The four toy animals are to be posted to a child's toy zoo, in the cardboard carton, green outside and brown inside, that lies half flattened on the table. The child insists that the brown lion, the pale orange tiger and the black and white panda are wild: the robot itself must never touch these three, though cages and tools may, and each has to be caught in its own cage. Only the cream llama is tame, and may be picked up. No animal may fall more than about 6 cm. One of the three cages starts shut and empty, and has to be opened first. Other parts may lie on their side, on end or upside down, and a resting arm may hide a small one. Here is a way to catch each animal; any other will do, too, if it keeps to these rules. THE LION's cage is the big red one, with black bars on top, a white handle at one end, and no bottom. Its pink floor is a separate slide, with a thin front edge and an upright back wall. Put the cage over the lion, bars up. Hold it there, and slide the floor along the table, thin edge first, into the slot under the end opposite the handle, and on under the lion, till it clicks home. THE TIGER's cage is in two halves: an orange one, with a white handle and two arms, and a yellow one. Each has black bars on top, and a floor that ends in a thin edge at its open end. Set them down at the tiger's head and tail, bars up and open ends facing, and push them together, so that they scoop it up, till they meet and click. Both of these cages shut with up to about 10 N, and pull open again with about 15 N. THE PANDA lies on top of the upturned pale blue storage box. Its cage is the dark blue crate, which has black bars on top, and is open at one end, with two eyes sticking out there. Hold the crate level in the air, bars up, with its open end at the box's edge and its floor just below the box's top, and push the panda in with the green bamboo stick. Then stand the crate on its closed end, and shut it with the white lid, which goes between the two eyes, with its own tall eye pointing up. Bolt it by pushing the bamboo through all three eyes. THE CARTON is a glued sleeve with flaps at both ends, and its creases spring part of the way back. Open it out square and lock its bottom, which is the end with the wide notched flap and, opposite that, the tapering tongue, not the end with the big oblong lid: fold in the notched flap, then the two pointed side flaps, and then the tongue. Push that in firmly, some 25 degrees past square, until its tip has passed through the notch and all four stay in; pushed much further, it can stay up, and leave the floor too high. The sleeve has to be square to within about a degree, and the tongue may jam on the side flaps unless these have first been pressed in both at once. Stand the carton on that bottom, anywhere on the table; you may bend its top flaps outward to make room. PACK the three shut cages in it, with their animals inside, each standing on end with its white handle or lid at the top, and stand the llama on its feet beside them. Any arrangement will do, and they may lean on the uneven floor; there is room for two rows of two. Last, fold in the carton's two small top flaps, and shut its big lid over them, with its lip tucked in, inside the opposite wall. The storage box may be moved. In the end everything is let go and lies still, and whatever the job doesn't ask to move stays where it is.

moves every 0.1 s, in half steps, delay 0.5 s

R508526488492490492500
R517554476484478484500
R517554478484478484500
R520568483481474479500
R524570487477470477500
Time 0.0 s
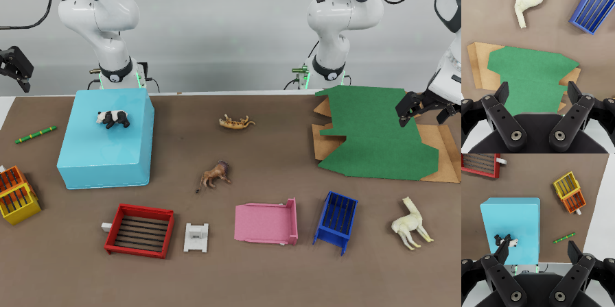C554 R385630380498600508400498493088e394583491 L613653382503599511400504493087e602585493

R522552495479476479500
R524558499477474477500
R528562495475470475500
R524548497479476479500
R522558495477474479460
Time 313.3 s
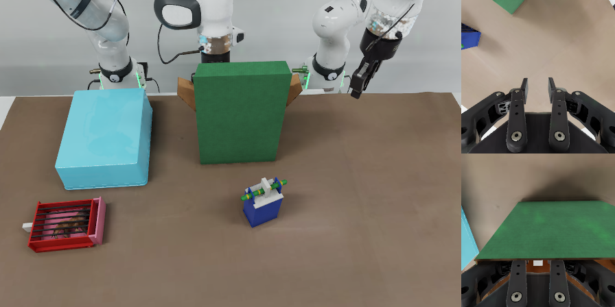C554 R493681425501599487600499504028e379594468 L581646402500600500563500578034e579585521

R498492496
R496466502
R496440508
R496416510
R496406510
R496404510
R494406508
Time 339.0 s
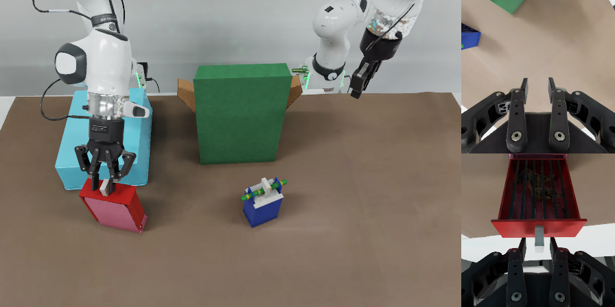C554 R429677350490578439598497480039e402583489 L581646402500600500563500578034e579585521

R508504494546496481500
R510504492546496481500
R512504492546496481500
R514502490532496485500
R514500488518496488500
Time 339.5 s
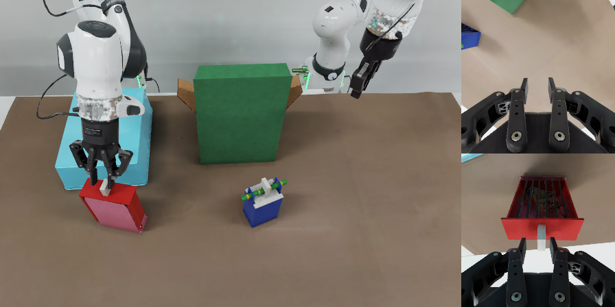C554 R428675352489593465598503478039e396585484 L581646402500600500563500578034e579585521

R510498488506498492500
R504494492
R500490496
R498490498
R498492498
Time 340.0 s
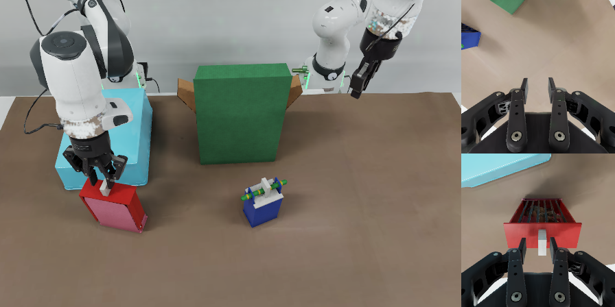C554 R429676352498599487598499479039e386590472 L581646402500600500563500578034e579585521

R496496500
R496498500
R496498502
R496500502
R496500502
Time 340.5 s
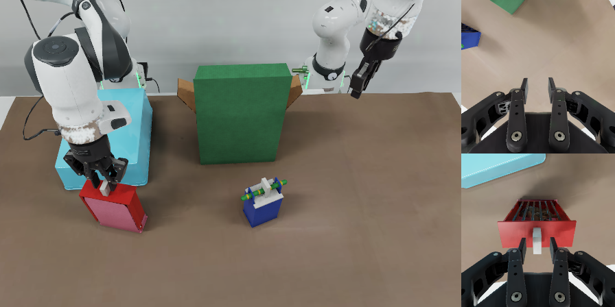C554 R430676351499599487598498479039e384592470 L581646402500600500563500578034e579585521

R496500502
R496500502
R496500502
R496500502
R496500502
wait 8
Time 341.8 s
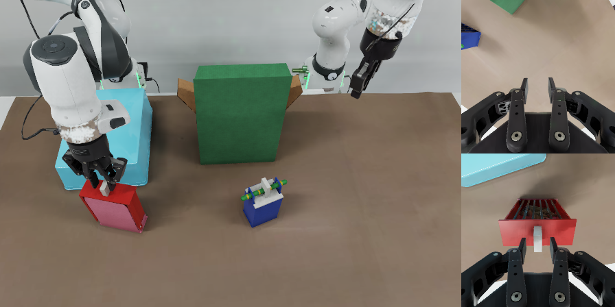C554 R430675351499599487598499479039e384592470 L581646402500600500563500578034e579585521

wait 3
R500508498
R500518500
R502518500500498500462
R502514496500498500462
R504508494498500498462
R506504492498500498477
R506504492498500498488
R506504492498500498488
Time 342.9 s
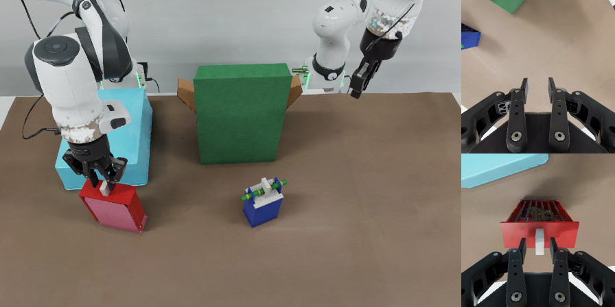C554 R429677352497599488598500480031e384591471 L581646402500600500563500578034e579585521

R506504492498500498488
R506504492
R506504492
R504504494
R504504494
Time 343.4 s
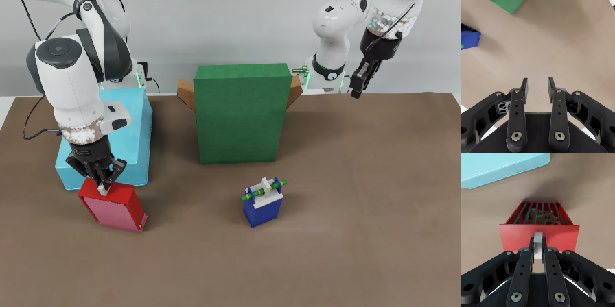C554 R429677352497599488598501480013e384591471 L581646402500600500563500578034e579585521

R504456496
R502406496
R511368520
R521340549502498498490
R519370554
R520376579504494504490
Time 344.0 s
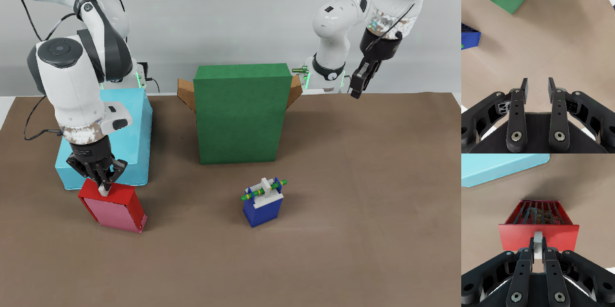C554 R429677352497599487598500481013e385591471 L581646402500600500563500578034e579585521

R526382595504494504490
R531372611504492504490
R527366617502494510490
R527364621498494518490e663496638
R526394593496496516490e597502599
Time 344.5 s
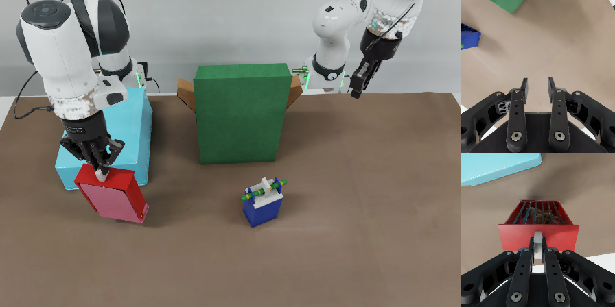C554 R433658354500599485598497481013e391588479 L581646402500600500563500578034e579585521

R538392593498494506490
R539394599502492496490
R539388611504490494490
R539374621502488494490e508502576
R536398597500490496490e495500558
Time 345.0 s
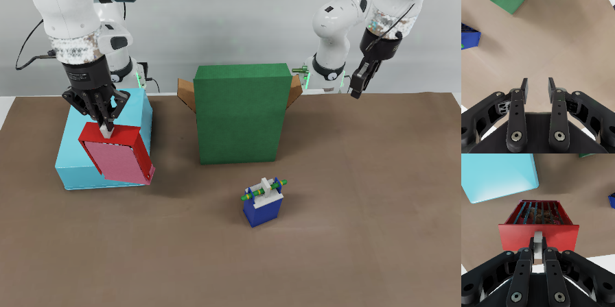C554 R438636373496599485599501485013e412584499 L581646402500600500563500578034e579585521

R541398605500488496490
R543400609502490496490
R547394621504490498490e489502550
R561406618502490496490e485502546
R575426612502492496490
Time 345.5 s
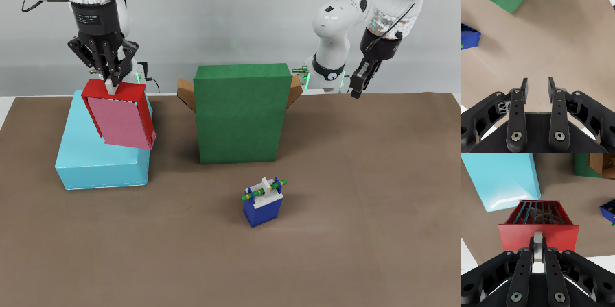C554 R442621387497599486599501488013e417584510 L581646402500600500563500578034e579585521

R577446600502492496490
R556464573502494498490
R558472570502494498490e486500516
R566476572504494498490e482498512
R578476582504494498490
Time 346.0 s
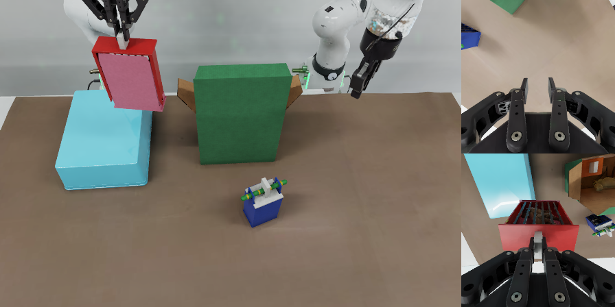C554 R451606405499599485600500493013e415584519 L581646402500600500563500578034e579585521

R564478570504494500490
R566478562504494500490
R571480556504494500490
R585480556504494500490e493494478
R571482550504494500490e491494476
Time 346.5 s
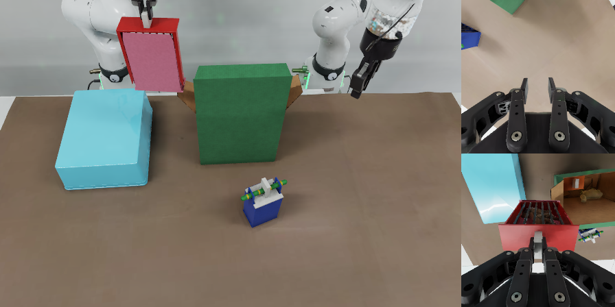C554 R461604414500599485600499495013e413584523 L581646402500600500563500578034e579585521

R577484542504492500490
R583486530506492500490
R597490525506492500490
R584488518506492498490
R588486518506492496490
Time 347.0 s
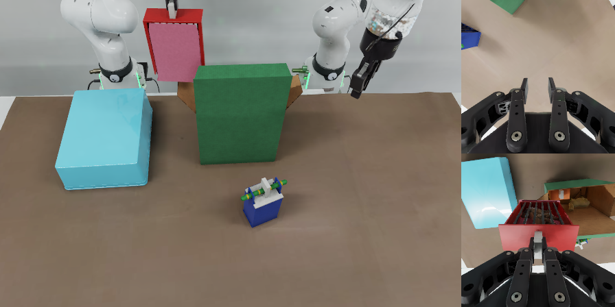C554 R474604423500599484600500496013e413584523 L581646402500600500563500578034e579585521

R588484516504492496490
R598484517504492496490
R586482516504492496490
R588482518506492494490
R590482516506492494490
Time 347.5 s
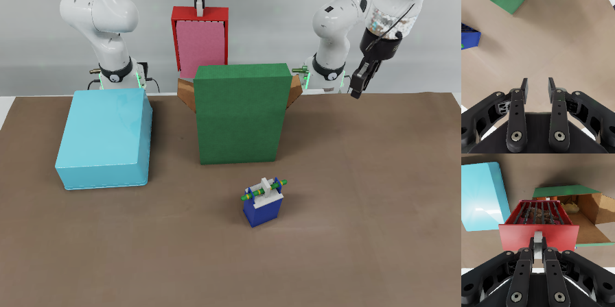C554 R488606426499599485600501499013e413583517 L581646402500600500563500578034e579585521

R598482519508492492490
R581484522512492492490
R576494518516492492490
R564502508516494494490
R546500505512496496490
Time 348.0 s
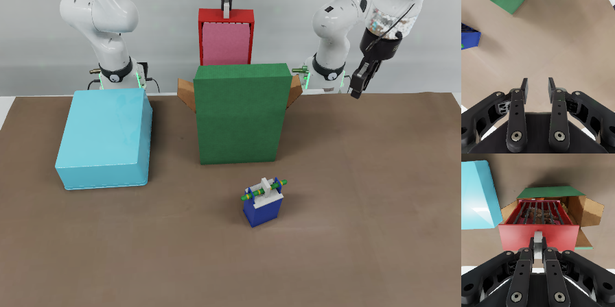C554 R503607427497598482600503501013e414584503 L581646402500600500563500578034e579585521

R528506501512496496490
R506508494510498498490
R494506490506500500490
R492496494
R494498496
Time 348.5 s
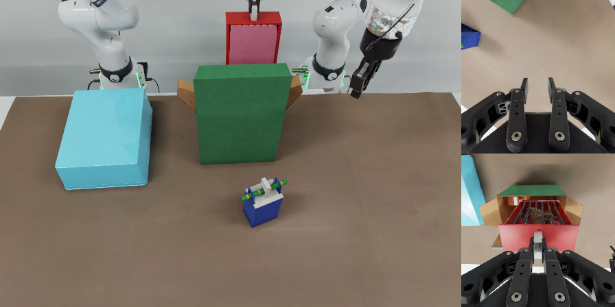C554 R518610427500598483600500505013e416587486 L581646402500600500563500578034e579585521

R496500496
R496502494
R494506492
R494508492
R492508492
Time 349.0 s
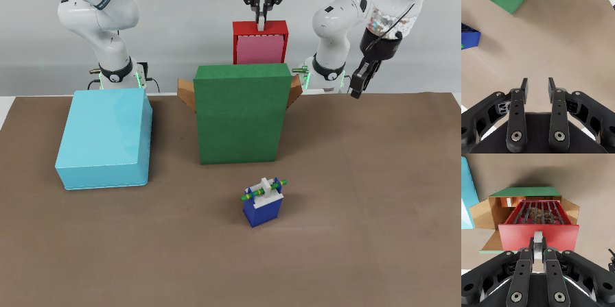C554 R520614425501599486600500504013e418589481 L581646402500600500563500578034e579585521

R492504496
R492498500
R492494504
R494492506
R494490506
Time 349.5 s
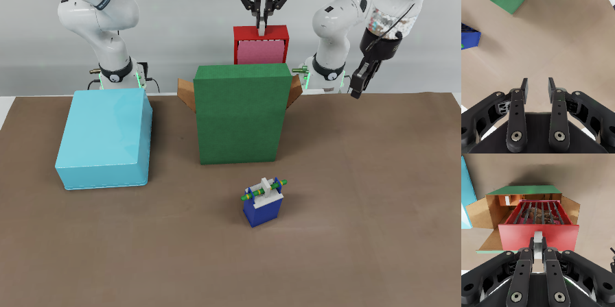C554 R520616423501599486600499504013e418589480 L581646402500600500563500578034e579585521

R494490506
R494490506
R494490506
R494490506
R494492506
R494492506
R494494504
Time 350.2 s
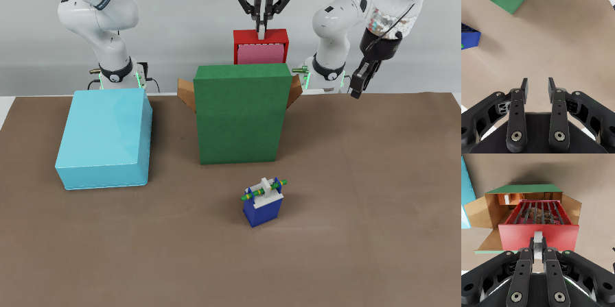C554 R520617422501599486600500504013e418589480 L581646402500600500563500578034e579585521

R496496504
R496498504
hold
hold
hold
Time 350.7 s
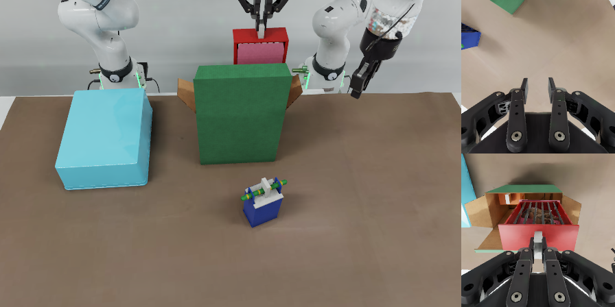C554 R519616422501599486600500505013e418589480 L581646402500600500563500578034e579585521

R500516504
R502532506500498500490
R504548508
R506558506496498500490
R506564508
R506564508
R506564508
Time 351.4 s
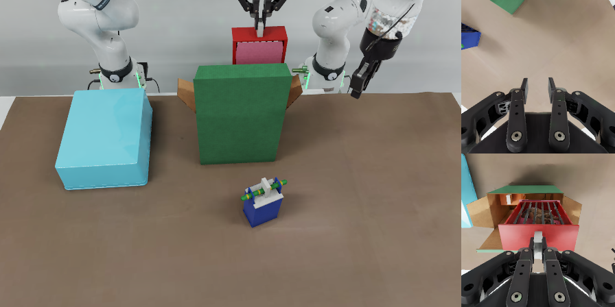C554 R519616423501599487600500505013e417589481 L581646402500600500563500578034e579585521

R506562508
R506562504
R504560502
R502560500
R502560498
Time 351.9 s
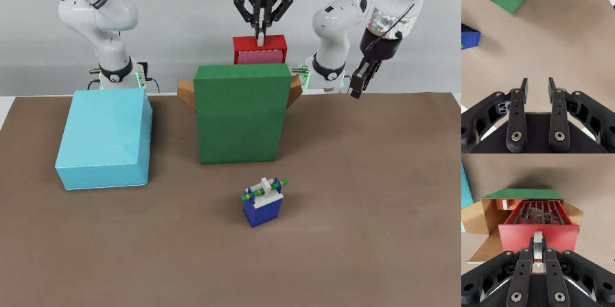C554 R520625425501599488600500507013e415587484 L581646402500600500563500578034e579585521

R500558498
R500558500
R500558500
R502556500
R502556500
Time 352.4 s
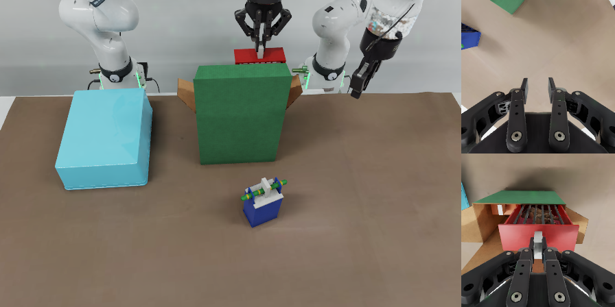C554 R521635426501599487600500507013e414586487 L581646402500600500563500578034e579585521

R502556500
R502556500
R500556500
R500556502
R500556502
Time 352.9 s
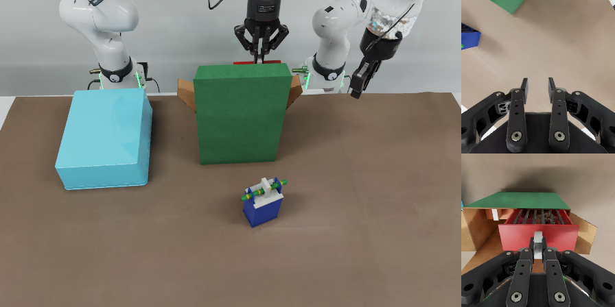C554 R521645426500599487600501507013e413585489 L581646402500600500563500578034e579585521

R500556502
R500554502
R500556502496504498490
R500556502496504498490
R502554500494504498490
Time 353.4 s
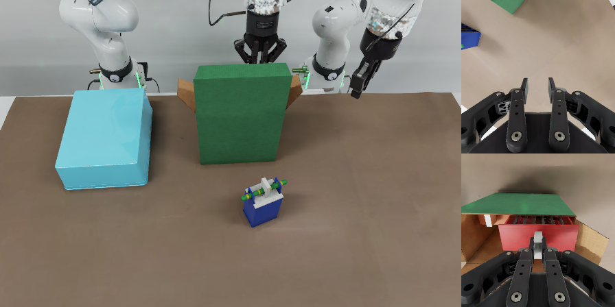C554 R521655426500599487600501508013e413585489 L581646402500600500563500578034e579585521

R502548500494504498490
R504542500494504498490
R506530498494504498490
R506526498494504498490
R508524496494504498490
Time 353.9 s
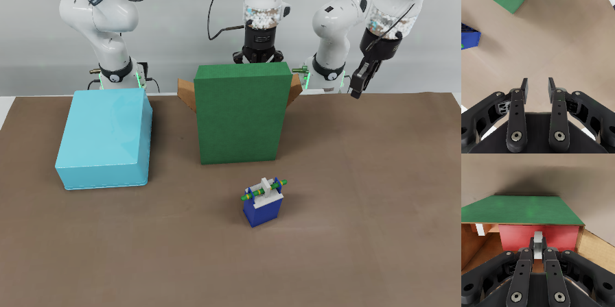C554 R520665427500599488600501509013e413585489 L581646402500600500563500578034e579585521

R508526498494504498490
R508528498494502498490
R510530498494502498490
R510526498494502498490
R512520496494502498490
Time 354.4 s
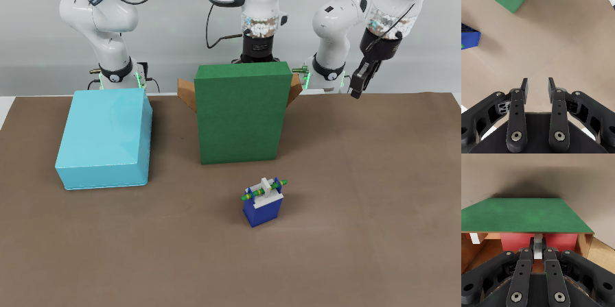C554 R520670427501599488600500508013e413585489 L581646402500600500563500578034e579585521

R512514496494502498490
R514512496494502498490
R514512496494502498490
R514512496494502498490
R512512500
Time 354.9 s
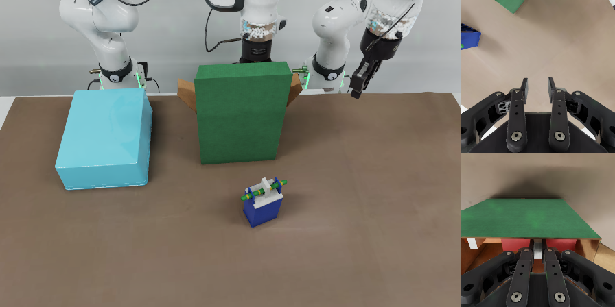C554 R519673427500599488600501508013e413585489 L581646402500600500563500578034e579585521

R510508500
R506508500
R504506500
R504506498
R504506500
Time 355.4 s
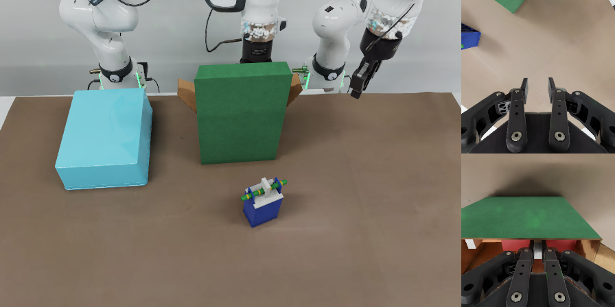C554 R520673427500599485600501507013e413585489 L581646402500600500563500578034e579585521

R504506500
R502506500
R502506502
R502506502
R502508502
R502508502
R502508502
R502508502504500498515
R502508502504500498515
R502508504504500498515
R500506504504500500507
R496500504
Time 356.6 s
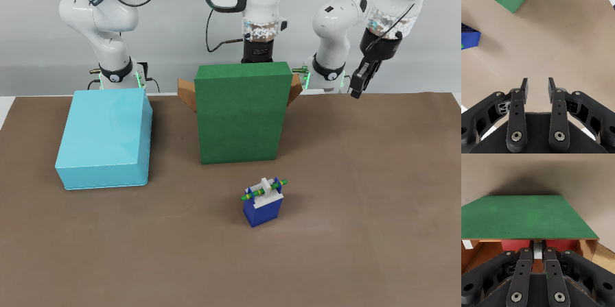C554 R521673426501599484600500507013e413585488 L581646402500600500563500578034e579585521

R496494502
R496490502
R496488502
R494488502
R494488500
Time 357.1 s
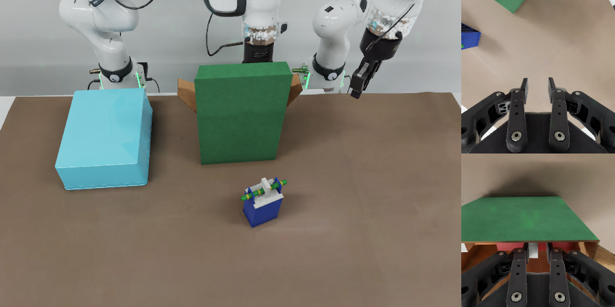C554 R521675426502599487600499507028e413586487 L581646402500600500563500578034e579585521

R494488500
R494460504
R494436510
R494414514
R493402520
R491400520
R492402518
R492406518
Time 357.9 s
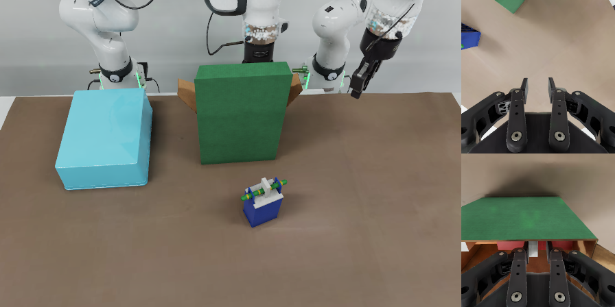C554 R521672426501599486600499507028e413586488 L581646402500600501563500578034e579585521

R494408518
R476438509506506494500 L476510483496506498500
R456464501508516488500 L455522469494512496500
R438486490506524488500 L437530454490516494500
R422498480502528488500 L427540444490518494500
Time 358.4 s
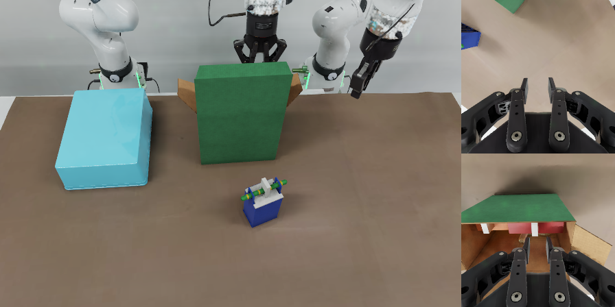C554 R521653430500599484600501505028e414584497 L581646402500600500563500578034e579585521

R418506482500532488500 L424546436490516494500
R422508482500532488500 L426546436490514496500
R426510482500532486500 L422546432490514498500
R430510482500530484500 L420544432490514500500
R432510484500530482500 L420540432492514500500
